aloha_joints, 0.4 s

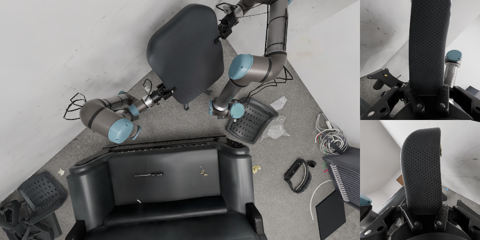R joints 78 -62 71 -16 -52 49, 442 -248 682, -64 76 -9, 58 41 -70, 77. L joints -126 -105 -152 74 64 -223, 210 -1 613, 47 -88 -4, -62 -36 70, 72. Camera 77 1 1526, -11 -3 -99, -8 -100 4
[-2.192, -1.824, -2.657, 1.297, 1.111, -3.900, 0.82, 1.360, -1.076, 1.238, -0.273, -0.910, 0.852, 0.88]

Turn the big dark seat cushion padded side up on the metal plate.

[-2.239, -2.298, -2.580, 1.753, 1.158, -4.480, 0.38, 1.382, -0.858, 1.290, -0.432, -0.916, 1.341, 0.44]
